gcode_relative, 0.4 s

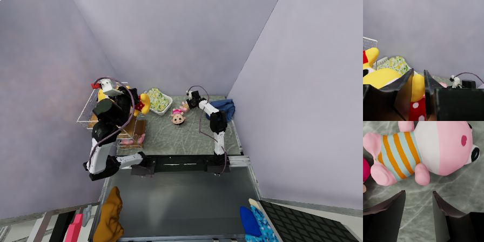R 519 -117 109, 60 25 -76, 46 -88 8, 40. L 239 239 588, 99 5 11, 1 -95 33, 17. Camera -174 10 971, 52 -2 -86, -2 -100 1

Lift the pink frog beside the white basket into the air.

T1 G91 G1 X1.4 Y-0.4 Z-1.9 A0.2 B0.9 C-2.0 S39.3
T2 G91 G1 X1.5 Y9.0 Z-5.5 A4.8 B1.9 C1.2 S0.0
